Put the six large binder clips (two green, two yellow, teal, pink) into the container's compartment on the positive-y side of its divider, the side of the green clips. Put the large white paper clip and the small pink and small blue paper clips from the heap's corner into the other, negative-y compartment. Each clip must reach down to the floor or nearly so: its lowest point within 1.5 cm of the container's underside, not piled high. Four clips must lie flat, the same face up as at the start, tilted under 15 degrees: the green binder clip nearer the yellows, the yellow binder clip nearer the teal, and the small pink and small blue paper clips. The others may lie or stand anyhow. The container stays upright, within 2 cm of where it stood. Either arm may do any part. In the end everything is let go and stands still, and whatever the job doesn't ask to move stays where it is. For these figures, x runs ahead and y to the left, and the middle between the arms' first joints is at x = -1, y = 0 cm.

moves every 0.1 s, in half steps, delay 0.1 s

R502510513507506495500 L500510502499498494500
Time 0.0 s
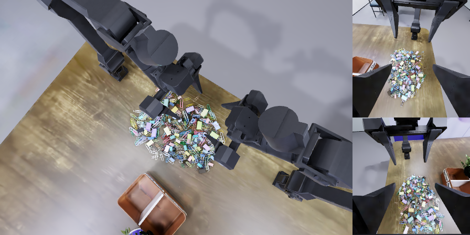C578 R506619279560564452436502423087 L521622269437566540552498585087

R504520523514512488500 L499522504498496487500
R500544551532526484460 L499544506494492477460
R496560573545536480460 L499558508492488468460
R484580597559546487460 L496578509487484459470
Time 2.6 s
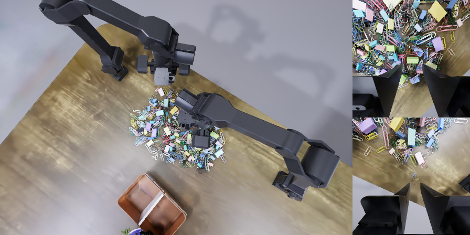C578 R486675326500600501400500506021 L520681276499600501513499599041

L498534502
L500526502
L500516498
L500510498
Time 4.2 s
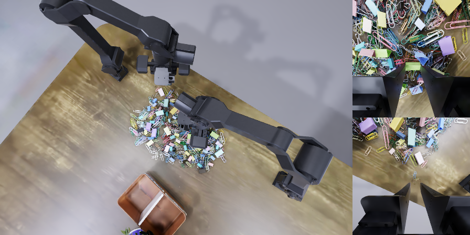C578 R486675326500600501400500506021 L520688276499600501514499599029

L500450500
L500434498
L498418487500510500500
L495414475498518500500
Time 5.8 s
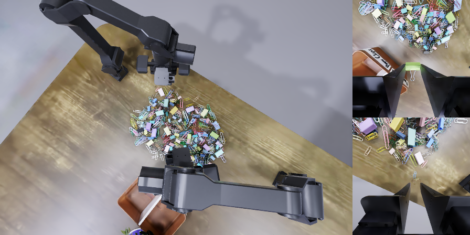C578 R486675326500600501400500506021 L502657224503600499600497499029

L465498408493576503500
L468496410493572505500
L472510421494562501500
L474524432495556495500
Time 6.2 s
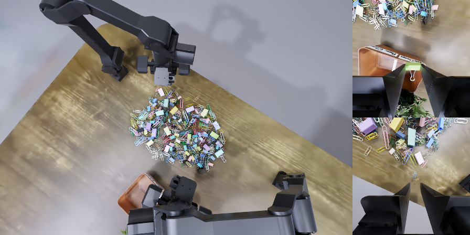C578 R486675326500600501400500506021 L495658206499600495587499450029

L481544450498542489500
L485556461499532485500
L492562478501516484500
L494560491503506484500
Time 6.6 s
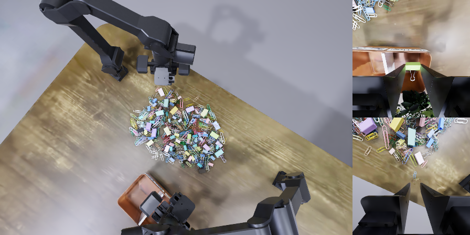C578 R486675326500600501400500506021 L492667199505600495574493433029

L498552500502502488500
L498548500502500490500
L500536500
L498526500
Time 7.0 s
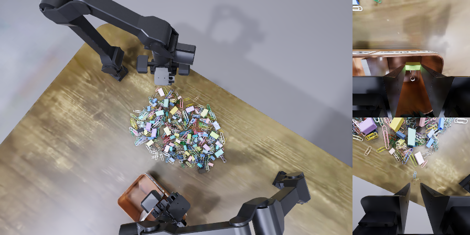C578 R486675326500600501400500506021 L492677198513599496572488432029

L498512500
L500508500
hold
hold
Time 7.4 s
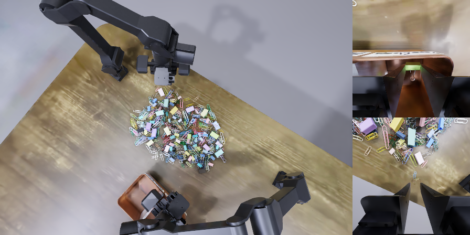C578 R486675326500600501400500506021 L492680198514599496572487432029

hold
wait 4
R500508500502506500500 L500500500500500500514
R500518500500512500500 L500500500500500500508
R498532502500520500500 L500496500
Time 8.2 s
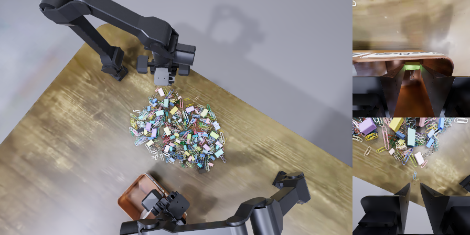C578 R486676326500600501400500508021 L492680198514599496572488432037

R496542501500526498500 L500492500500500500495
R498546500502518498500 L500472500499500504506
R500546500502510500500 L502452500499500506500
R500540500 L499432496501502515500
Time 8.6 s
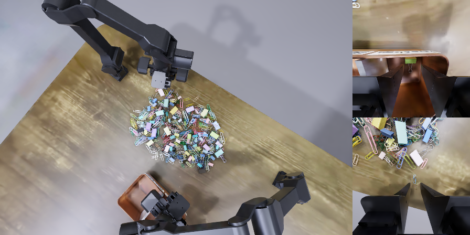C578 R485684326501600501402501522021 L492677198512599496572489432036

R498536502 L495424493504502521500
R500526500 L491428484512500525500
R502520500 L488434479516500523500
R500512500 L489458482514500523500
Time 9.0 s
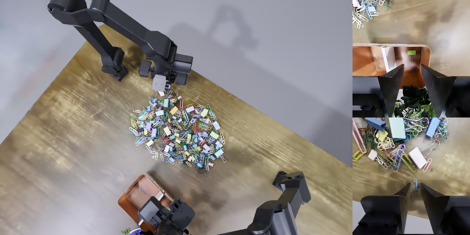C578 R485690326501600501403500523021 L490663196498600501573502432035

R500506500 L492476486510502520500
R496504501500500502480 L495494495504502511500
R498502502500500500480
R498504500500500500493
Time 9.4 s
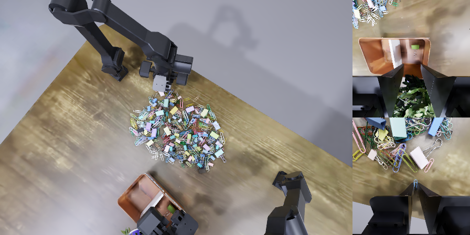C578 R486691326502600501403501523006 L489658193487599507572515432035

R496504501
R496504501
R496504501
R494504501
R494504501
R496502501
R496504501
R496504501
R496502501
R496502501
R496504501
R496504501
R496504501
R496502501
R496502501
R496504501
R496504499
R496504501
R496502501
R496490501
R496480501
R498454500 L505500507502496500500
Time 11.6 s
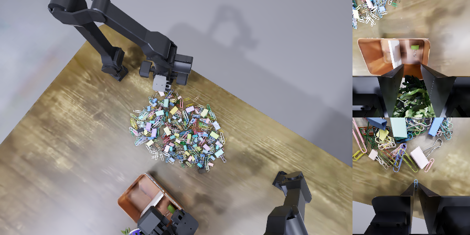C578 R486690326501600501403501523005 L489658193487599507572514432035

R498436500 L510502514502490500500
R496420487498496500496 L521504530504480499507
R488414475500492500496 L531508542505472497507
R484416454498486500496 L540510556507462497500
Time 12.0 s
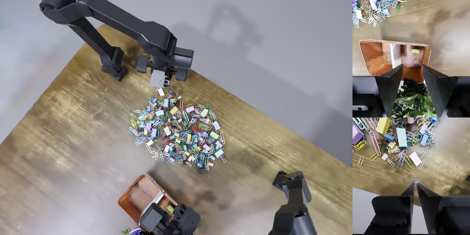C578 R485677324501600501402500522005 L492659198487599508578515439041

R479420441498482500496 L545514565507458497500
R474438422496478499496 L554514578509450498500
R472450409496474499496 L559514585511446496500
R471474395494470499496 L562516589511440496500
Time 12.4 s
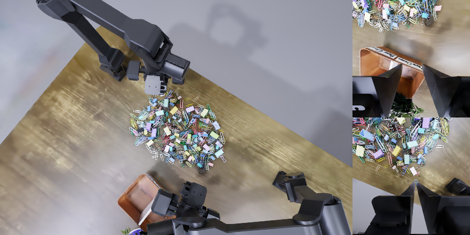C578 R481663311502600500400502509005 L502661212487599507593514467042

R471490387494466499496 L566518594511438496500
R471498374494464501496 L565518598511438496500
R474496367494464501496 L567520598511436494500
R476496361496464501496 L551516605509438494500
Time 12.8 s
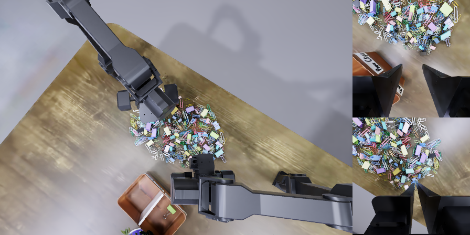C578 R475660288503600497401503485005 L515664231488599508599512510042

R479496355494462499496 L536516613509440494500
R483496354494464499496 L514516619509444494500
R487496355494462501496 L500516620509446494500
R492496358494464501496 L479514620507454495500
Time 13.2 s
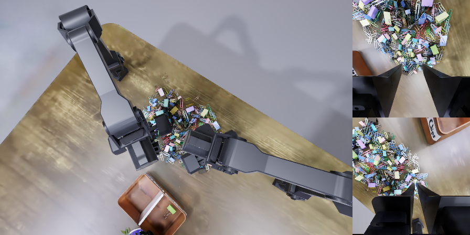C578 R471660258505600495408502461005 L521667253489599508587506549042

R494494362494466501496 L465512618505458495500
R496500371496470501496 L452510605505468497500
R498506380496472501496 L444508593503476496500
R501528396490476500496 L435508575500488498500
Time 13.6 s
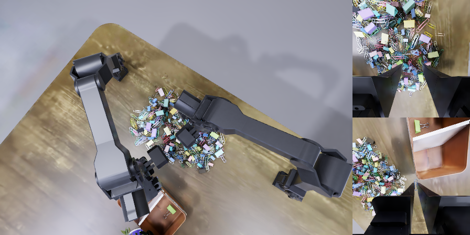C578 R470661229506600493421501439005 L512671278490599507570502571042

R501544409482480497496 L432508560500494498500
R503558429486484497496 L439506543
R502560445492488499496 L446506539
R499560471502494500496 L465504526
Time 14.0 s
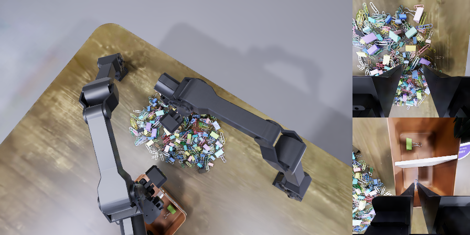C578 R470671215509599486428497431005 L501673287491599507569501573042

R500558490508498501496 L477504514
R502548498507498503496 L491502506
R500538498506500503496 L497502504
R500526500
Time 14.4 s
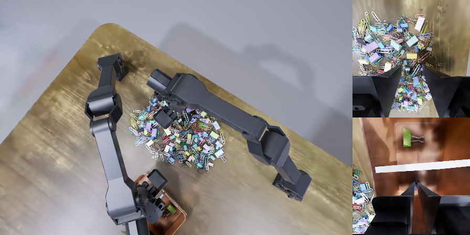C578 R470681213508599490430499429005 L497674290491599507569501573042

R500520500
R500512500502500500496
R498504500
hold
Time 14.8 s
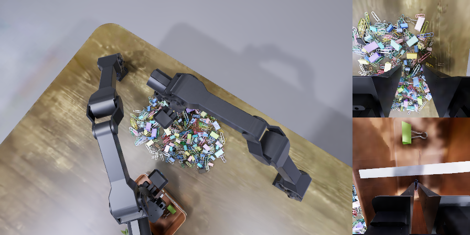C578 R470685213508599491430499429005 L497674290491599507569501573042

hold
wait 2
R500502500502500500514 L498510502498500498500
R500500500502500500510 L495520505498498498500
R500496500500500500509 L491538506498496498500
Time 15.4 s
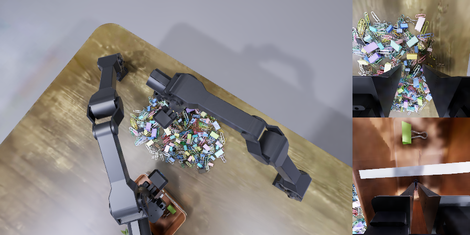C578 R470685213508599492430499429012 L497675290492599506568501573042

R500494500 L490546510498494498500
R500474500498500500500 L491548506497496495500
R502456500496500499500 L495546505497498493500
R493436503493500497500 L495534503
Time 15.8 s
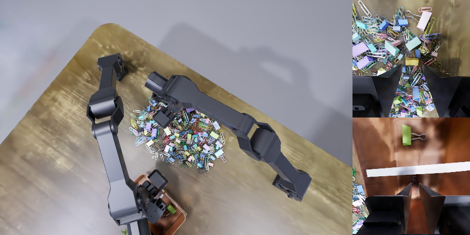C578 R470682213508599491430499429015 L495684291494600504566501575042

R482426507491500494500 L500526502498500498500
R470424509491498492500 L500514500
R464424509491498492500 L500508500
R468442510493500495500 L500504500500500500481
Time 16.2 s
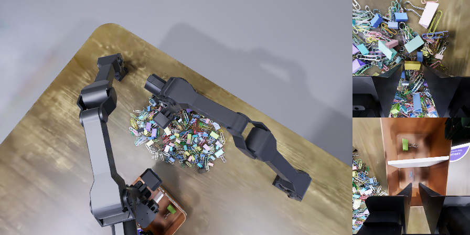C578 R466667214511598484429497429014 L495688291496600503566500575042

R474454507495500495500 L500502500500500500481
R489478504 L500500500500500500493
R498492502 L500500500500500500495
L500500500500500500495
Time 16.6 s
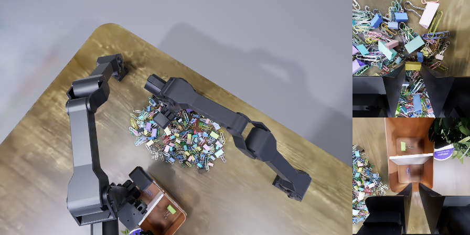C578 R461659214514597481429497429014 L495689291495600504566500575029

L500500500500500500495
L502500500500500500505
hold
hold
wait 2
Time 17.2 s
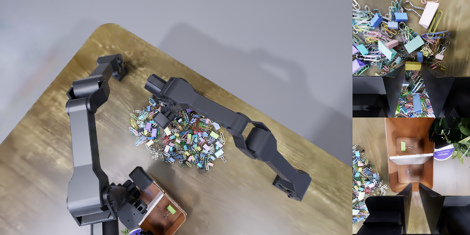C578 R461659215514597481429497429014 L495689291495600504566500575029

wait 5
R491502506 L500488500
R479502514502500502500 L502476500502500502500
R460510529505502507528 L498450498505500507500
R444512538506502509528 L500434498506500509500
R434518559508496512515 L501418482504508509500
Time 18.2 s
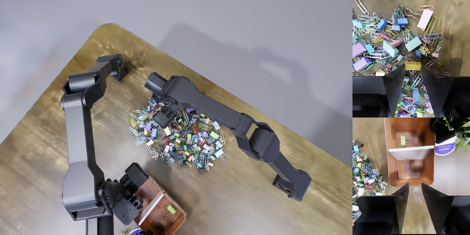C578 R457660219512598483429497429036 L495682291493600505566501575029

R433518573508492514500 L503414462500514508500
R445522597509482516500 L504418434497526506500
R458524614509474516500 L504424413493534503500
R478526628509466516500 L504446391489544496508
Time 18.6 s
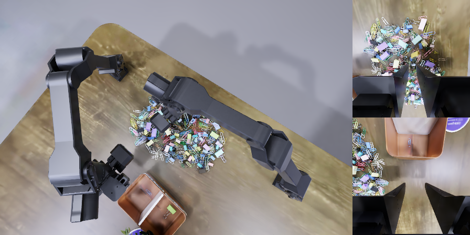C578 R444663235504599489436494423043 L495666282489599507575504566021

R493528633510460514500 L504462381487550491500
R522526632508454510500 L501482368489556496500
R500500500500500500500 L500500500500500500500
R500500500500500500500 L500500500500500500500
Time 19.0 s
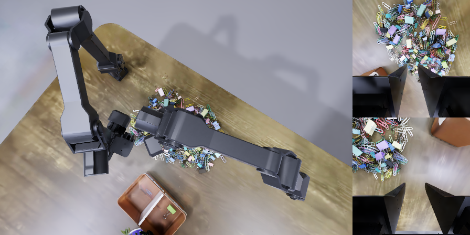C578 R444666258499600495458495410043 L495659261494600503591504540022

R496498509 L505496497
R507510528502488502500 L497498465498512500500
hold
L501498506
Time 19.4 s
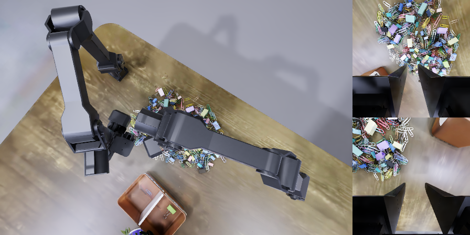C578 R444666258499600494458494409043 L496659261495600503592503540022

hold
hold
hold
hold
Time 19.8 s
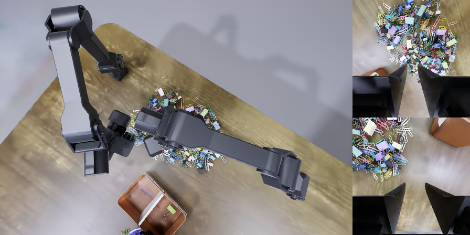C578 R444666258499600494458494410043 L496659261495600504591503540022

L498504512500490500500
L496508522502480502500
L493518548507458503500
L490528563511444504500
L487532579516432503500
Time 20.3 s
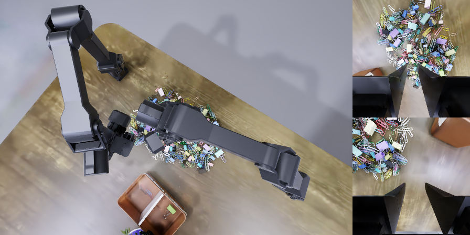C578 R444666258499600494458494410043 L495661267492600505582504557022

L486536587518426503500
L484534584520426504500
L486534583520430502500
L487530567516446501500
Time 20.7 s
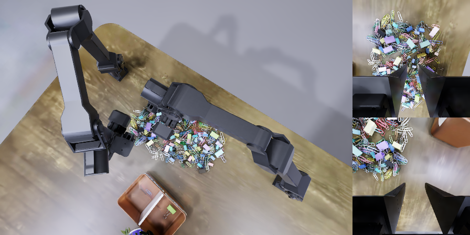C578 R444666258499600494458494410043 L492670286485598510539497592022

L490528551512456500500
L495518528506476499500
L498512510502490500500
L497504504
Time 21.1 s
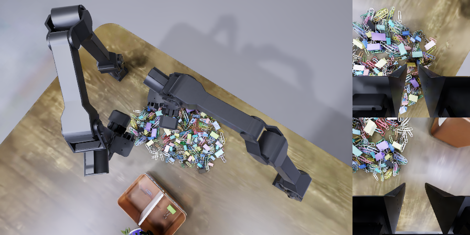C578 R444666258499600494458494410043 L491674293483598511520492598022

hold
hold
hold
hold
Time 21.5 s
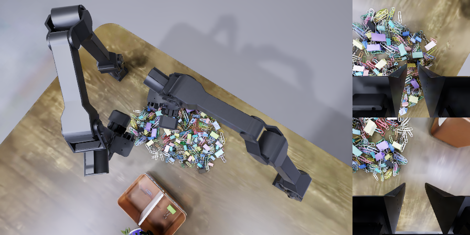C578 R444666258499600494458494410043 L491674293482598511520493598022

L502506500500500498485
L502512500500500498485
L502522500499500496500
L500530500497500495507
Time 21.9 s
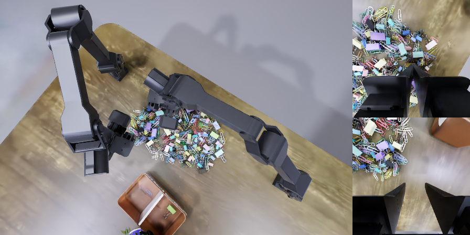C578 R444666258499600494458494410043 L491676293483598511520493598001

L502534500497500493505
L502534500497502493500
L508528500497502495500
L515520499497500495500
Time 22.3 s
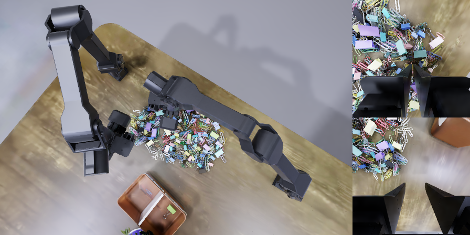C578 R444666258499600494458494410043 L492682293487599509520494598003

L521512496
L523502496499500496500
L526502493497500495500
L530500493497500495500
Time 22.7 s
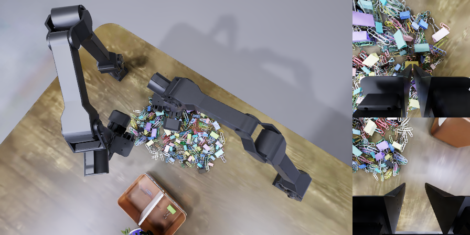C578 R444666258499600494458494410043 L496684292490599507520495598003

L530502493497500495500
L527500495
L521498496498500498500
L515494497498500498500
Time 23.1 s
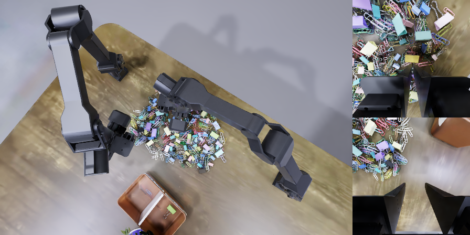C578 R444666258499600494458494410043 L502684291493600505520496598003

L505482497498500498539
L500470500500500498539
L491460502500500500525
L491460502
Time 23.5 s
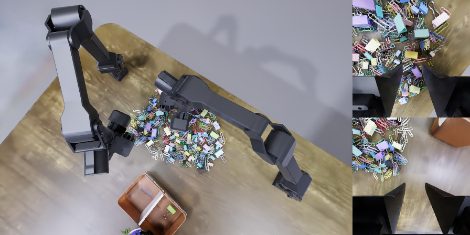C578 R444666258499600494458494410043 L502680291494600505520497598041

L492466500
L494474501
L496488499
L498496500
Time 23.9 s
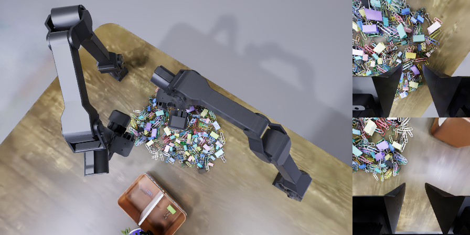C578 R444666258499600494458494410043 L501674291494600504520497598042

hold
hold
L496512499
L492522500498504498500
L487538502498506498500
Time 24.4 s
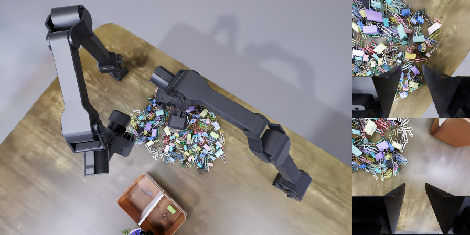C578 R444666258499600494458494410043 L500675291494600504520497598042

L485546501496508497500
L487548502496506497500
L494544501497502495500
L498536502
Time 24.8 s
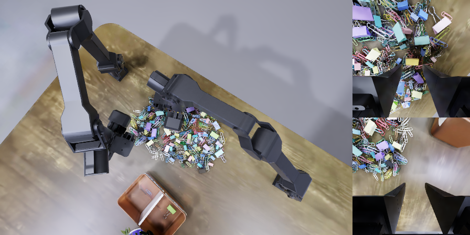C578 R444666258499600494458494410043 L498684291497600502524498597042

L498528500498500498500
L498516500
L500508500
L500502500500500500481
